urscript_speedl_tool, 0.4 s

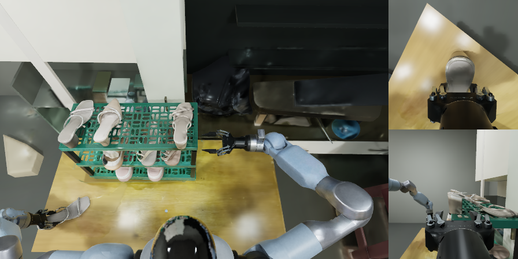R 46 877 437, -100 0 2, 2 -1 100, 69. L -726 1325 203, 28 94 19, -57 0 82, 56. Camera 1361, 1 87 49, 100 -1 0

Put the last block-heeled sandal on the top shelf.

speedl(in_tool([0.000, 0.000, 0.000, 0.00, 0.00, 0.00]), a=5) # right
rq_move(83) # right
speedl(in_tool([-0.002, 0.000, -0.007, 0.00, 0.01, -0.01]), a=5) # left
rq_move(218) # left
